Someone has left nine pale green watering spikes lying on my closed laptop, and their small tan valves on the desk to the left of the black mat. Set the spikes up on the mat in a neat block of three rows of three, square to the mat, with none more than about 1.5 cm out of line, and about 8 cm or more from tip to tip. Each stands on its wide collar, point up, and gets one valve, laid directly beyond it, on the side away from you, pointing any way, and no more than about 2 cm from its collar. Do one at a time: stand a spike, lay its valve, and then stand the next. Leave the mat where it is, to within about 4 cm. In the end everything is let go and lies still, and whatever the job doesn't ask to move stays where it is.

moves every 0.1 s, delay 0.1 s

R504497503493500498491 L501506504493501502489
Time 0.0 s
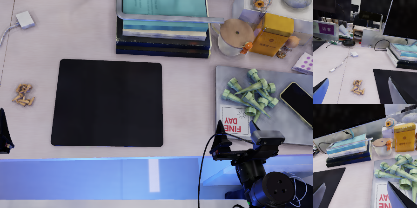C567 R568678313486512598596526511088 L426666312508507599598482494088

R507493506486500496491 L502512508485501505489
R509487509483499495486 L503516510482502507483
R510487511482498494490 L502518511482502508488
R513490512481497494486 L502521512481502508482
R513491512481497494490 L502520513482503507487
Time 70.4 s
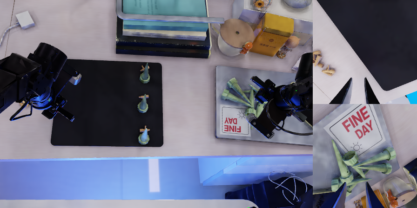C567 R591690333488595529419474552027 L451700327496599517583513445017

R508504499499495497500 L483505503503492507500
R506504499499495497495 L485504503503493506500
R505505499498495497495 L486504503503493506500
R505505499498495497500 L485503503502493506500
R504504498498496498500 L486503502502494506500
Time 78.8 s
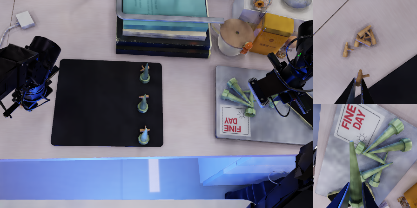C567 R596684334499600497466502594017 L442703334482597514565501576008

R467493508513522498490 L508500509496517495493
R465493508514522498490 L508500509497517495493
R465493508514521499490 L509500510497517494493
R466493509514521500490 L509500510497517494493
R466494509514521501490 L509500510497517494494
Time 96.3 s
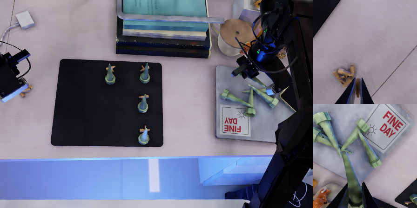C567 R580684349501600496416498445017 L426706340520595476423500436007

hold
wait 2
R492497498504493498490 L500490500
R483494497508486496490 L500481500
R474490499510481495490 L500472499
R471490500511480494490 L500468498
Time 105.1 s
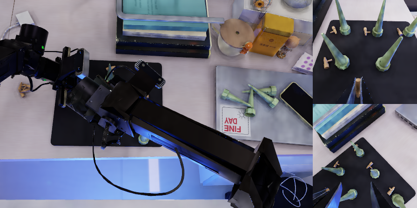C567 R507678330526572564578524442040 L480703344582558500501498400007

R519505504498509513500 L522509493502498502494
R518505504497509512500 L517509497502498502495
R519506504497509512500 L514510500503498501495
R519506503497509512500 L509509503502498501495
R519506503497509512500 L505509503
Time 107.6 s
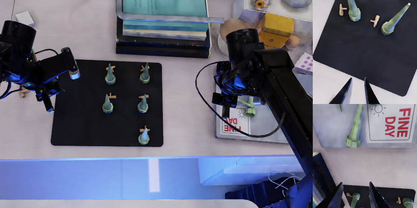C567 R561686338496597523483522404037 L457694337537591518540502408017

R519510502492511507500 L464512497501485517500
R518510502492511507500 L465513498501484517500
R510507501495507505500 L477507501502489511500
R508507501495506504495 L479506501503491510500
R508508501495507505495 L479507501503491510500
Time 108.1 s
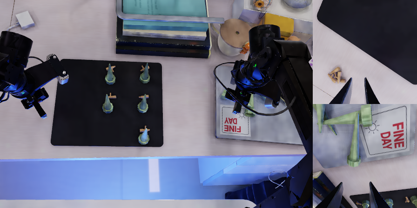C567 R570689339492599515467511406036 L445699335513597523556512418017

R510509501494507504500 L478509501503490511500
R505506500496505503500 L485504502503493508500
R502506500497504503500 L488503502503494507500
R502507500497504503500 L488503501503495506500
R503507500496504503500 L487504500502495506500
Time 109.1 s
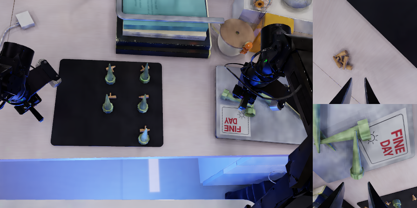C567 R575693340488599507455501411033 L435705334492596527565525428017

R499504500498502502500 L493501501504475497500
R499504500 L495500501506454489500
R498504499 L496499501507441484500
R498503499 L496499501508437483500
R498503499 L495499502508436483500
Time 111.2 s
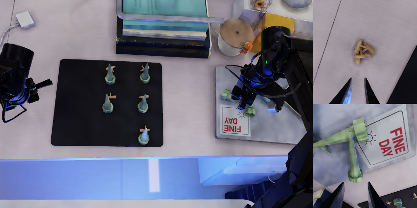C567 R575696340483598506453497412033 L433706335488595529592500540017

R500517506508499511500 L495514513503501501500
R499516505507499508500 L497514509
R499514504505499504500 L498513505
R500510504503499501500 L499511503
R501508503 L500509502
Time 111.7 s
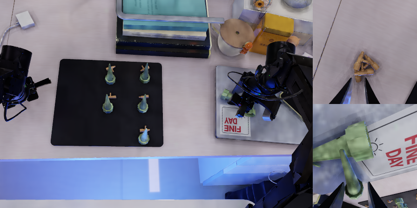C567 R575704340471595513452497412033 L431712339487594531592499540017

R501505502 L501505501
R501503501 L501502500
R501501501501499500476 L501502499499501500483
R500501501501499500476 L501502499499501500483
R500501501501499500488 L501502499499501500494
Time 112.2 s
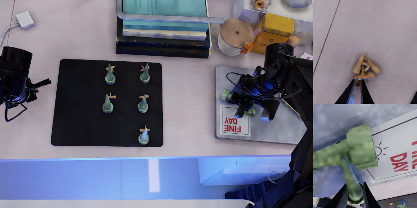C567 R575705341471595514453498412019 L431713340487594532592499540007

R501501501501499500492 L501502499499501500494
R500501500500500500492 L501502499499501500494
R500501500500500500492 L501502499
L501502499
L501502499
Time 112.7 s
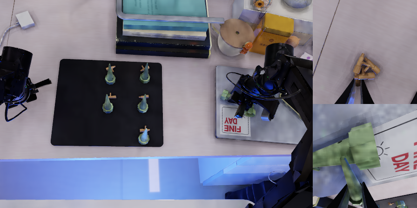C567 R575705341471595514453499412017 L431713340487594532592500539007

R501494500 L501500498
R501488500 L501497498
R501479499497500495490 L501493498
R501473499495500490490 L501488497
R501469498493500486490 L503485496499500499494
R501472496493500486490 L504483496
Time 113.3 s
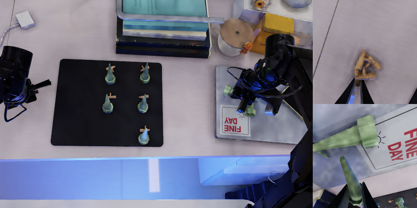C567 R575698342478597510454499411017 L431712338487595529592501539007

R502477495493501488490 L504485496
R503488494494501493490 L502489498
R503489495495501493490 L502490498501499499494
R502488497496501493490 L502490498
R501487498497501493490 L503490498
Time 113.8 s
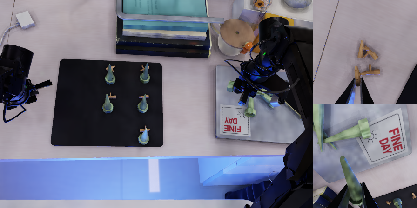C567 R575690341491600503454498411017 L433709336488595528593501538007

R502490497497501494490 L502491498
R502491497497501495490 L502492498501499499494
R501491498497501495490 L502492498
R501490498497500495490 L502492498
R502491498497500495490 L502492499
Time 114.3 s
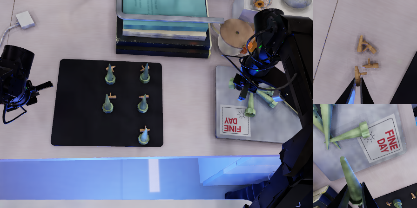C567 R575686341499600499454499411017 L434707334488595527593500538007

R502494497498501496490 L501493501
R502497497 L500494501
R501498498 L500495501
R501498499 L500495502
R501498499 L500495502
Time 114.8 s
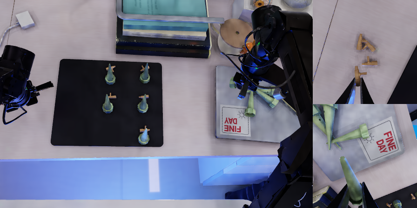C567 R575684341502600497453498411017 L434706334489595527593500538007

R501498499 L499495502
L499496502
L499497501
L499498501
hold
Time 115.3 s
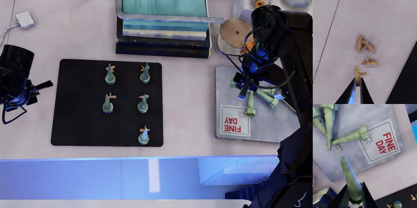C567 R575684341503600497453498412017 L434705334489595529592499538007

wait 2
R490498497504493499490 L502499500498507499494
R481496494509486497490 L505499500496515497494
R471493493511481496490 L508499499496520496494
R469493494512481495490 L510500497496522496494
R468495493511481493490 L511499497497522495494
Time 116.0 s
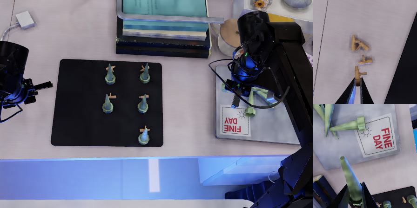C567 R567682337506600507469509405017 L435704334496596527597497524007

R469495493511482493490 L513498498497522495494
R469495493511482492490 L514498498498522495494
R469495493511482492490 L514499498498522495494
R468495494511483491490 L515499497499523494494
R468495494511483490490 L515499497500523494494
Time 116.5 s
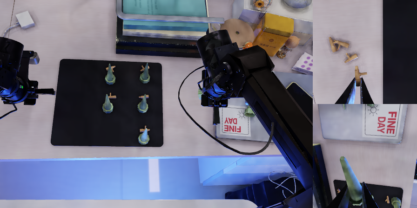C567 R551680331513596526501526404017 L440703334512597523599490492007

R469495493511484489490 L516498497500522494494
R469495493510484489490 L516498498501522494494
R469496493510484488490 L516499497501522493494
R469497493510484487490 L516499497502522493494
R469498493509485486490 L517499497502522493494
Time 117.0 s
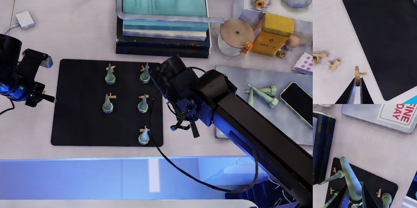C567 R535677326518587545532538413017 L446701333527595518590482460007

R469499493509486486490 L517498497503522492494
R468498493509486485490 L517499497504521492494
R468497493509486485490 L518498497504521492494
R469498493509487484490 L518498498505521491494
R469499492509487483490 L518498497505521491494
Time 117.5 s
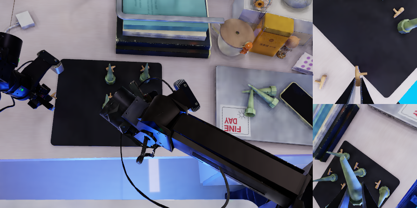C567 R518677321523576561560538430017 L452701333541591513571477434007

R469501492509488482490 L518499497506521491494
R469503492508488482490 L517499497507520490494
R471507492508489481490 L518498497507520490494
R472509492508489481490 L518498498508520489494
R474515493508489480490 L518498498508520489494
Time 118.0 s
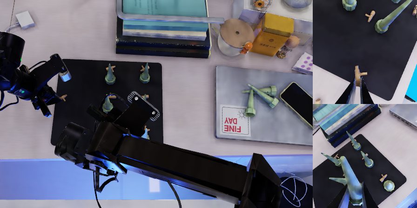C567 R502680315528561574582526448017 L458700332554584507546478414007

R476518494509490480490 L518498498509519489494
R481524496508491481490 L517498498510519489494
R484526497508492482490 L517498497510519488494
R489529499505495489490 L516498497510518488494
R492531500503498495490 L515497498511518487495
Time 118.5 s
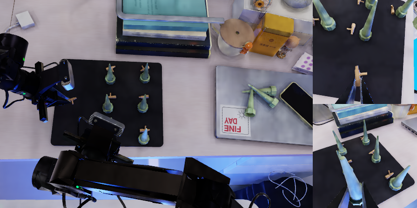C567 R492692312531545584593506463017 L464701331565576501517486403007

R496530501 L512497499512517487494
R498529502 L511497498512517487494
R499522502 L508496499508511490494
R499516502 L506496498503506494494
R500507502502499499524 L504497498500502496494
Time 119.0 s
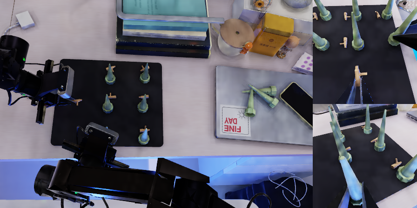C567 R490705312531543584593504464017 L467700331574567497496500400007

R501502501502499499524 L504498497499501496494
R501500502502500499517 L505498497499501496494
L504498497499501496494
L503499498
L502500499
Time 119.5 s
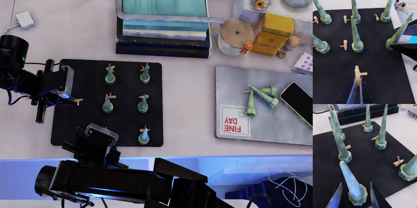C567 R490706312531543585593504464040 L468700331576565496495500400007

hold
R500494498
R499489495
R498480492498499501500
R498473489495499502500
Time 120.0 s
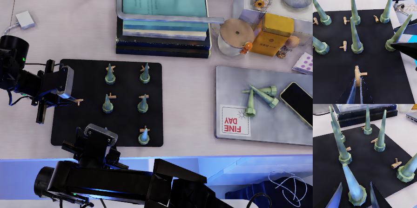C567 R490704311532542585593503464040 L468700331577564496494500400007

R499466489490500505500
R501465489486500505500
R504468491485499505500
R505474493486499504500
R505480495488499503500
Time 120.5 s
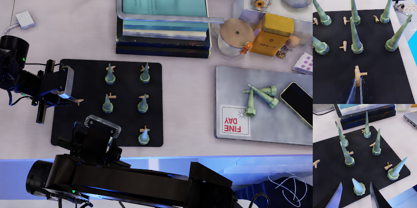C567 R490688307527555579593505464040 L468700331577564496494500400007

R503489496492500502500
R502490497493500502500
R502490497493500502500
R502488497494499503500
R502490497495499502500
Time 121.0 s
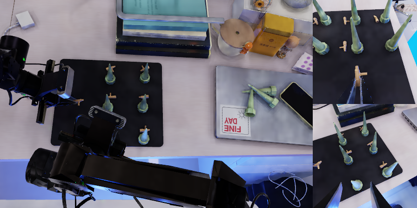C567 R492681307526564572593503464040 L468700331577564496494500400007

R501492497495499502500
R501492497495500502500
R501491497495500503500
R502492498495500503500
R501495498496500502500
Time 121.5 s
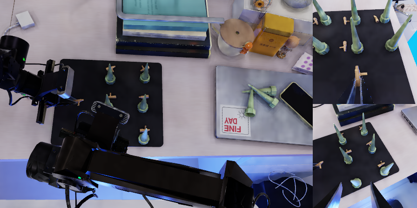C567 R493677306524568569593503464040 L468700331577564496494500400007

R499497498497500501500
R499499498
R499501498
R499501498
R499502498
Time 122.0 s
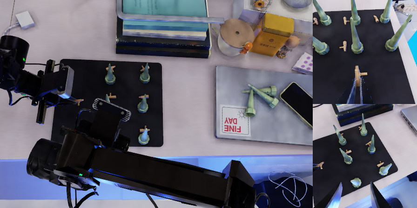C567 R493676306524569568593503464040 L468700331577564496494500400007

hold
hold
hold
hold
R511501503497499501500 L506503495
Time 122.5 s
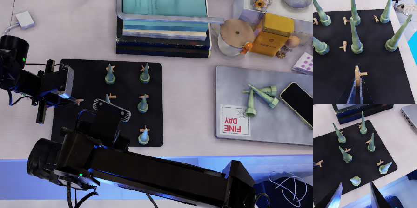C567 R493677306524570567593503464040 L468700331577564496494500400007

R523503507493499502500 L512507491
R530502510491499503500 L518508488
R530503510491498503500 L521508489
R530505509491497502500 L523510489
R530505509491497503500 L523511489
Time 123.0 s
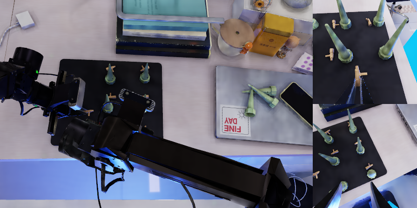C567 R506678309522578558593500464040 L476704324577563494492499400007

R530505510491497503500 L521512491502498502495
R530505510491497503500 L519512494502498502495
R530505510491496503500 L515511498502498501495
R530505509491496503500 L512511501
R529505510491496503500 L507510503501498502495
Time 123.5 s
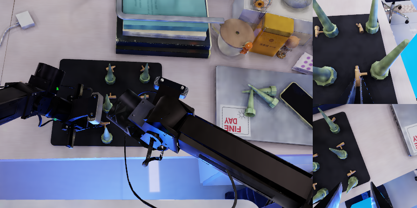C567 R523680314518587546594499466040 L486710319577563494492500400007

R529505510491496502500 L504507504501498502495
R530505510491496503500 L501504504501498502514
R530505509491496503500 L500503504501498501512
R529505509491496503496 L499502503501498501508
R529505509491496503500 L498502503
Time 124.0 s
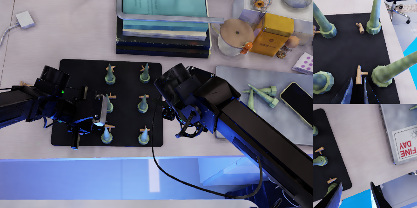C567 R540682319513594532595497469039 L488712319577564495493500400017

R530505509490496503500 L494496503
R531506508490496503500 L490491504
R530506509491496504500 L483485504
R530506509491496504500 L477481505500499502500
R530505510491495504500 L471484507498496506500
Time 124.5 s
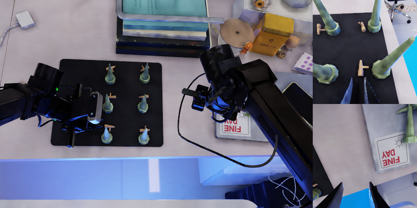C567 R556684324509598518596497471037 L484708320576565496495500400017

R530506510491495503500 L468489508496493510500
R530507509491496503500 L465497511496491513500
R530507509490496504500 L462500513496490514500
R530507509490496505500 L462501513496490514500
R530508509491496504500 L462501513497489514500
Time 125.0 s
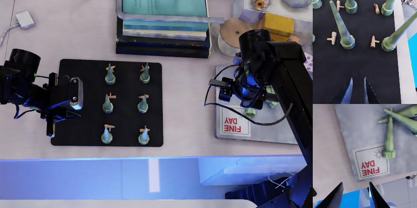C567 R573687329504600503597497475037 L469705326566575501508494400017

R529510508491496504500 L463501513497489514500
R528511508491496505500 L462500513497488514500
R526514507491496505495 L462500514497488513500
R524516506491497505495 L462502513497488513500
R512511503494498503500 L475502507498492509500
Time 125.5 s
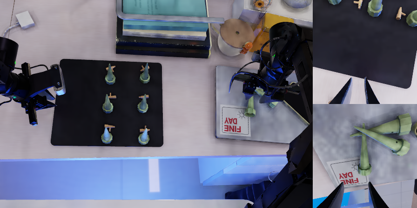C567 R589692334499599488598498479033 L452704332549587508526494404017

R502504500498498502500 L478502506498492508500
R497499500 L477501507498492508500
R497500501 L475501509499491509500
R497500501 L483501505499494506500
R497500501 L486501504499495505500
